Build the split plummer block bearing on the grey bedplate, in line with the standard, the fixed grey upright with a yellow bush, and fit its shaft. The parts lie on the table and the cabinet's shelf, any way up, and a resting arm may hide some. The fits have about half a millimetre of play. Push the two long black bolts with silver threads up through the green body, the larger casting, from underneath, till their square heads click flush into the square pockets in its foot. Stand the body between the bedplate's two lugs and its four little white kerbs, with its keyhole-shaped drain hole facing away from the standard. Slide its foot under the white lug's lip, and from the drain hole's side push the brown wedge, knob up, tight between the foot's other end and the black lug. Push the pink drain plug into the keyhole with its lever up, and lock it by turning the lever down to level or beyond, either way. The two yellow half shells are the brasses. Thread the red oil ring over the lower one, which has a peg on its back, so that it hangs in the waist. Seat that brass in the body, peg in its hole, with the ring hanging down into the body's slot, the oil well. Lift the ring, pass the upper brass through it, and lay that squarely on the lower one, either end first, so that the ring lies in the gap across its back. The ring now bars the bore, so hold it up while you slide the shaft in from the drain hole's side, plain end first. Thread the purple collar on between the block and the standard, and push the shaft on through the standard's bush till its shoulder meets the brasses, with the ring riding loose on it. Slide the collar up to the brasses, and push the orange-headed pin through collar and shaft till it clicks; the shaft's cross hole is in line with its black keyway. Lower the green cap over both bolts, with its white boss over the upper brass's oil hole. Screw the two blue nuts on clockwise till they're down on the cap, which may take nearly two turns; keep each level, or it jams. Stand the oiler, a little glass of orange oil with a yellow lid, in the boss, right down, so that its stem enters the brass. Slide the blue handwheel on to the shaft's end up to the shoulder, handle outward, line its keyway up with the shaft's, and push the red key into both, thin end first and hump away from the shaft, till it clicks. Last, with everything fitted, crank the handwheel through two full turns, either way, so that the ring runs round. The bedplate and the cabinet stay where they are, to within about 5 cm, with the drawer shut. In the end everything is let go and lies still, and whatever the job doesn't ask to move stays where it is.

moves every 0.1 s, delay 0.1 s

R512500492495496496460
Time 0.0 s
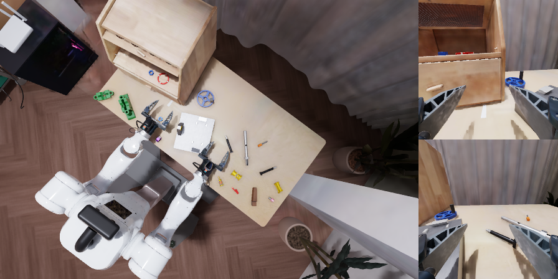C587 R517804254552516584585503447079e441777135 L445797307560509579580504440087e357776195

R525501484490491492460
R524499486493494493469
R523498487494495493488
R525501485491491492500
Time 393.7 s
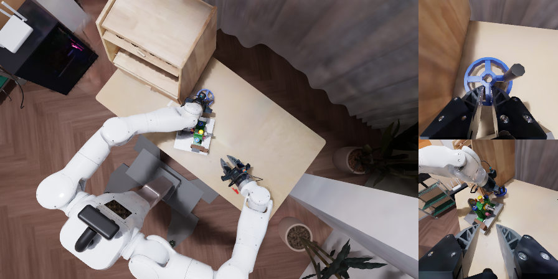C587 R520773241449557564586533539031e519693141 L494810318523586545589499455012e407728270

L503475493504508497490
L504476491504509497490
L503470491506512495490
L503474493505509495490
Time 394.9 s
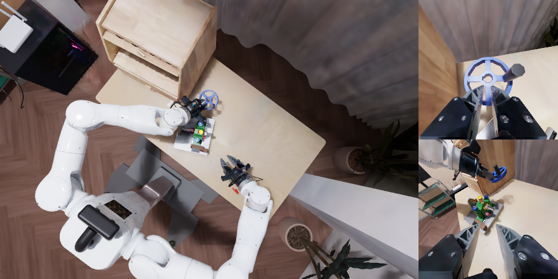C587 R520773241449557564586533539031e519693141 L498778307559567545561501420012e384712282

L502478494505509497490
L501482492505508498490
L503474489508513496490
L503469488509515495490
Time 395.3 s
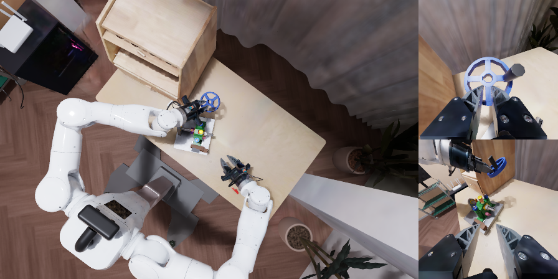C587 R520773241449557564586533539031e519693141 L500766303571558540543508410012e378707283

L502472488509515496490
L503475487510515497490
L503477488510515497490
L503480487510515498490
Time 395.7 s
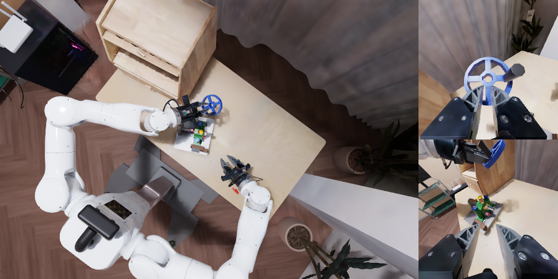C587 R520773241449557564586533539031e519693141 L501757298581550530525518405012e373702284

L503480489511514498490
L503482488511514498490
L502485488511514498490
L502487489511514499490
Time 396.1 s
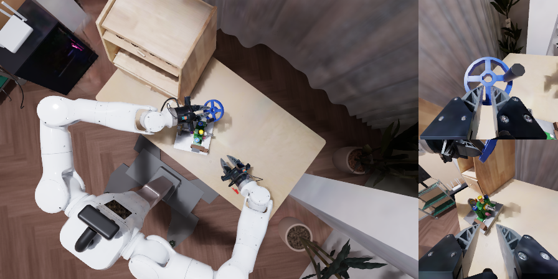C587 R520773241449557564586533539031e519693141 L502750292587544520504534406012e370698283

L502489490510513499490
L502492495506507499490
L501494497506506500490
L502493495508508500490
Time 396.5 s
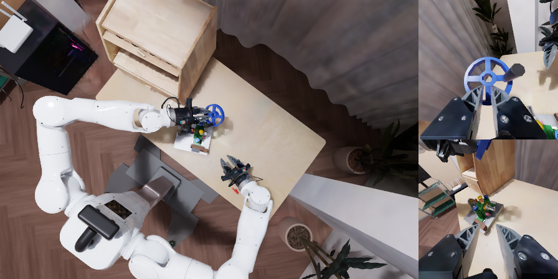C587 R520773241449557564586533539031e519693141 L503748289590543512490545411012e370696283

L503493495507508500490
L502496496505505500490
L502495496505505500490
L502495494507508500490
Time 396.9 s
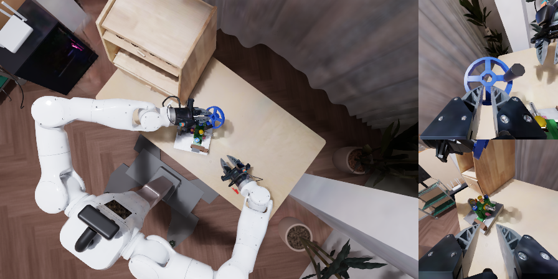C587 R520773241449557564586533539031e519693141 L504747286590543507482552417012e370694283

L503495494508508500490
L502497496505505500490
L502497497502503500490
L501497500
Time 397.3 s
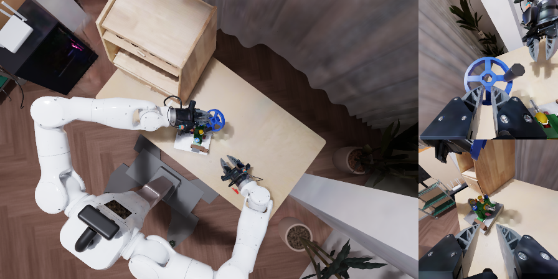C587 R520773241449557564586533539031e519693141 L504746285590543502474558422012e370692282

L501497500
L501497500
L501497500
L501498500
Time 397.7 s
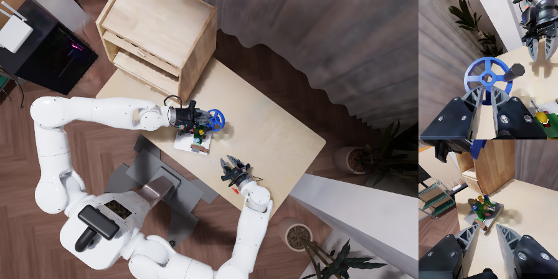C587 R520773241449557564586533539031e519693141 L504745285590543502474558423012e371691282

hold
L501498495505505501490
L502498491511511502490
L503499490513513502490
L502501492513512503490
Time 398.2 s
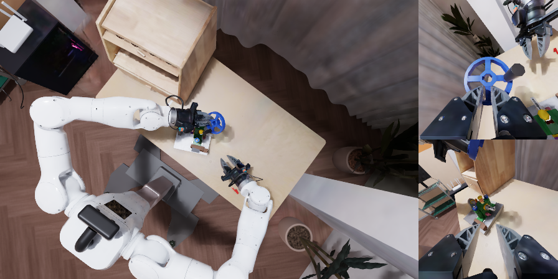C587 R520773241449557564586533539031e519693141 L505745281589545495462568438012e373689281

L502502492513511503490
L502502492513511503490
L502504491514512504490
L503504492514511503490
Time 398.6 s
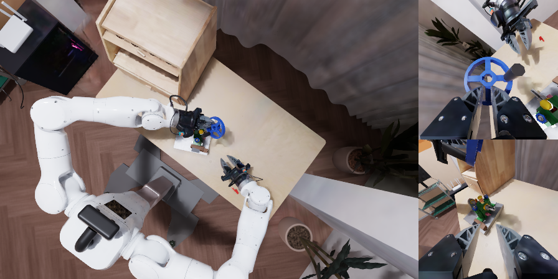C587 R520773241449557564586533539031e519693141 L506745277586550490450576458012e376685280

L502506492514511503490
L501508491514511504490
L502509492514510504490
L502510492514510504490
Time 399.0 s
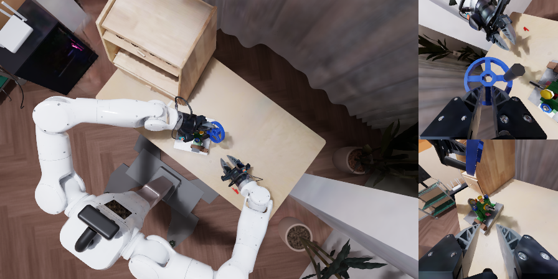C587 R520773241449557564586533539031e519693141 L507748273581557488442580484012e381682278

L502511492514510504490
L502511492515510503490
L502513492515510503490
L502515491515510503490
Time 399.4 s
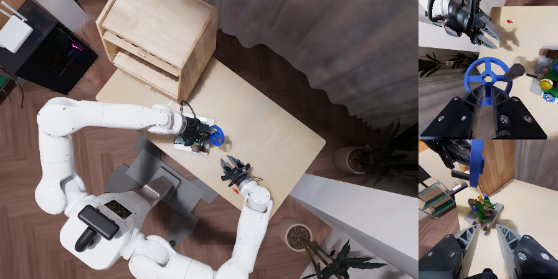C587 R520773241449557564586533539031e519693141 L508754270576564489437577514012e387678275

L502516490515509504490
L501516491515509504490
L501518491516509503490
L501519492516508503490
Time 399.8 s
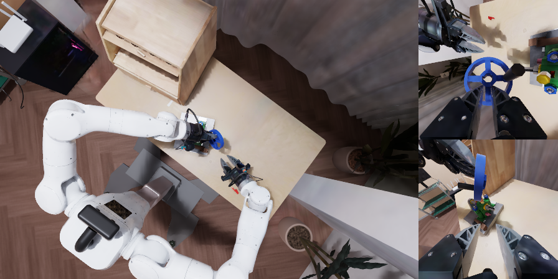C587 R520773241449557564586533539031e519693141 L509761266572570495437567540012e394676272

L501520490515509504490
L501519491515509503490
L501520492516508503490
L501520491516508503490
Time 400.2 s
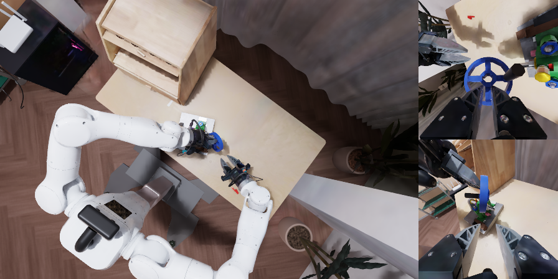C587 R520773241449557564586533539031e519693141 L510768262568573503442552562012e401674268

L500512495509505502490
L499511496508504502490
L501512497510505502490
L500513494509505502490e511503494
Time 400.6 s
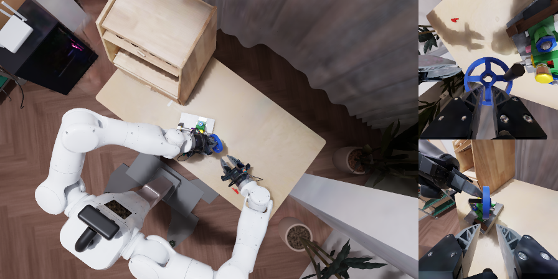C587 R520773241449557564586533539031e519693141 L510773260567574508446541573012e406674264

L500507498505502501490e505503499
L500507496504502501490
L501507496505503501490
L500508497505503501490
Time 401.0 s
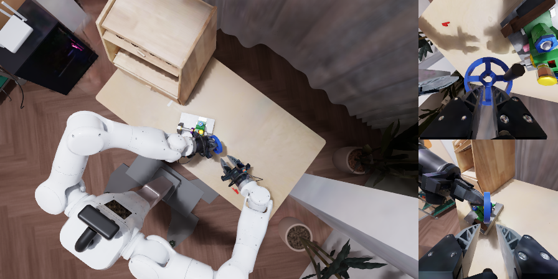C587 R520773241449557564586533539031e519693141 L511776259566574511448535578012e410675262

L500508498506503501490
L500508497506503501490
L499507497505502501490
L499504499
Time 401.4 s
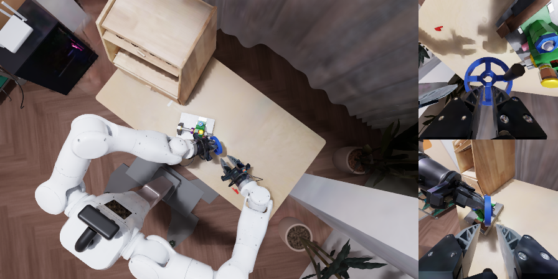C587 R520773241449557564586533539031e519693141 L511778258566574514451528582012e412675260

hold
hold
hold
R495505505
R492509510499499500500
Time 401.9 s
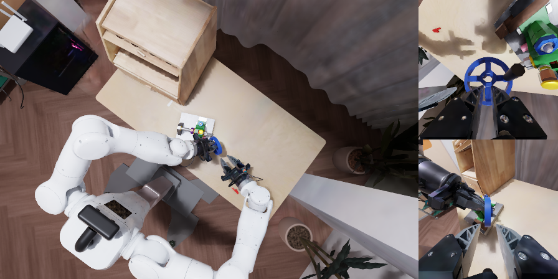C587 R520774242449557565586532539031e520693142 L511778258566574514451528582012e413675260

R490510508
R494508507
R494507506
R495506506
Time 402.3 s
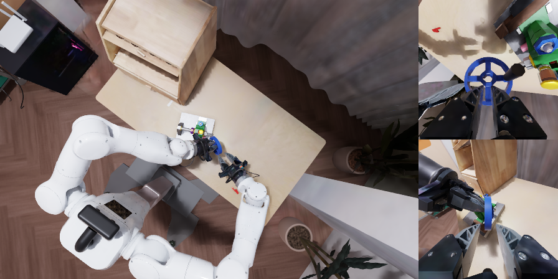C587 R516778245448557564586533540031e520693146 L511778258566574514451528582012e413675260

R495505505
R496505505
R496505505
R496505505
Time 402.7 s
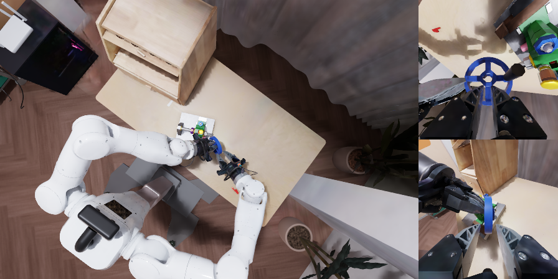C587 R515779247448557563586533540031e521693148 L511778258566574515451528582012e413675260

R497503503
R499501502
R499501501
hold
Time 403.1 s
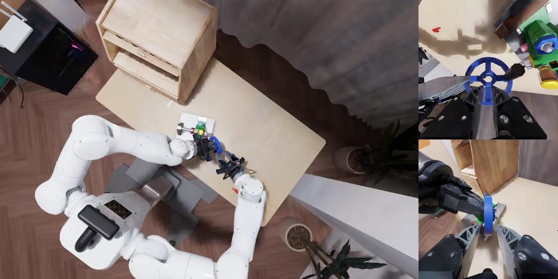C587 R514780247448557563586533540031e521694149 L511778258566574515451528582012e413675260

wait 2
R500500500499500500469
R500500500499500500469
R500499500500500499484
R500499500500500500485
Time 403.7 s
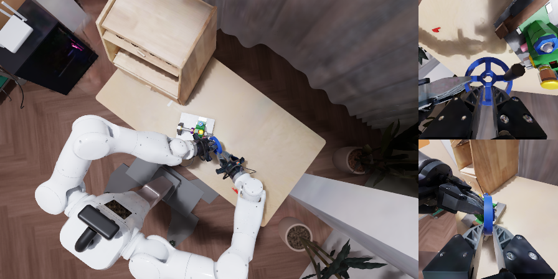C587 R514780247449558563586533539016e521694149 L511778258566574515451528582012e413675260

R500499500500500500485
R500500500500500500485
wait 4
L500500500500500500514
L500500500500500500510
L500500500499500500507
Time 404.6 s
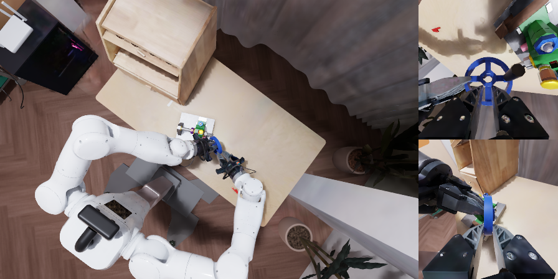C587 R514780248448558563586533540016e521693149 L511778258566574515451528582021e413675260

hold
hold
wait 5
L491490498
L482480496
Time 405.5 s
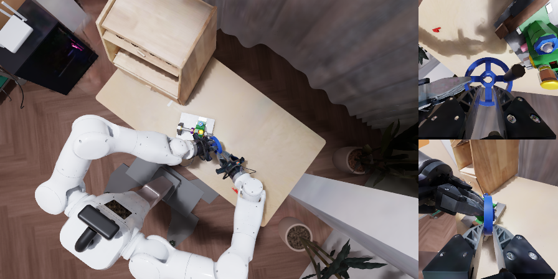C587 R514780248449558563586533540016e521693149 L508776258566574514450528582021e409672260

L473481495
L467488494499502500500
L473494495
R501500500501496496490 L473498498498501501500
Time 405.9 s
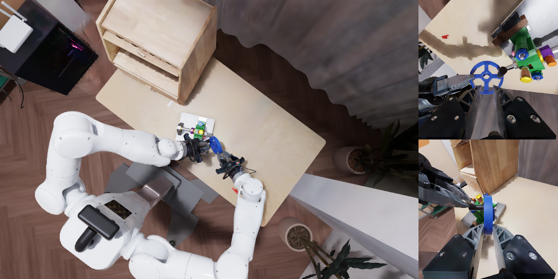C587 R514780248449558563586533540016e521693150 L498771257566574513451529582021e401666262

R503501500502493492490 L467500497497502501500
R504500501502492491490 L464500498
R505500501502492490490 L464500500498501500500
R505500501502492490490 L463501503496502500500e466497510
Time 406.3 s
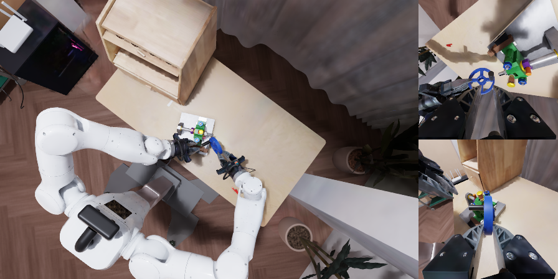C587 R516781247449563559584521550016e520692151 L485770256566574508453533582021e391663264

R504500501502492491490 L464501506496502501500e465498510
R505500501502492491490 L466501510496502501500
R505500500502492490490 L467500515496502500500
R505500500502492490490 L468501517496501500500
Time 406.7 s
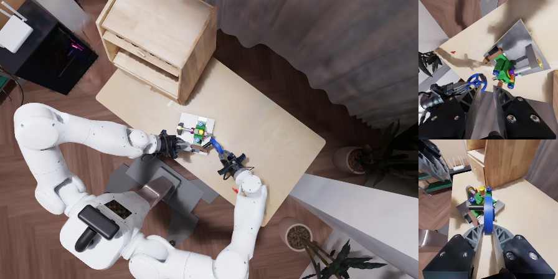C587 R518781247452569555579507560016e520690153 L471770260567575501456538582021e377662267

R503500501503492491490 L469501519496501501500
R503501501503492491490 L470500521496502501500
R503501500502492491490 L472500523497501500500
R504500501502491491490 L472500524497501500500
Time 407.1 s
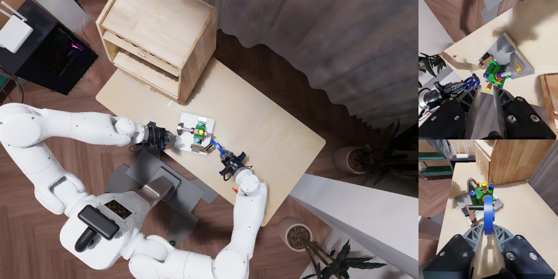C587 R519782247456573552572494569016e520688154 L459770268566575494459543580021e364663268

R504500501502491491490 L472500524496502501500e470507500
R505501501502492491490 L473499526496501501500e471508500
R504501501502492491490 L474499526496501500500
R504500501502491491490 L473499525496501500500
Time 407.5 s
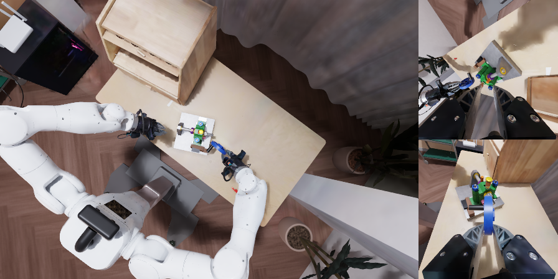C587 R521783247460578548559482579016e519686156 L446770278565574486462549578021e352665268

R503500500503491491490 L473500525496501500500
R505501501503490490490e500499499 L484500516
R505501500503487488490 L495500508
R506500502504487488490
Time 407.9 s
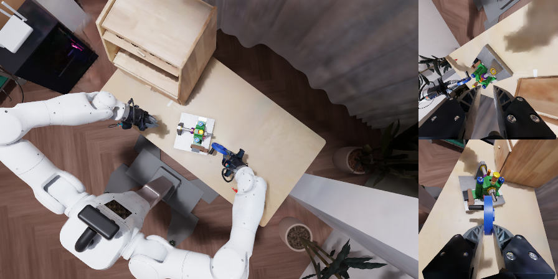C587 R524783247465582545541470586016e519685157 L441770283565574483462551577021e348667267

R506501501504487488490
R506501501503486488490
R505501500503485489490
R506501501503485489490
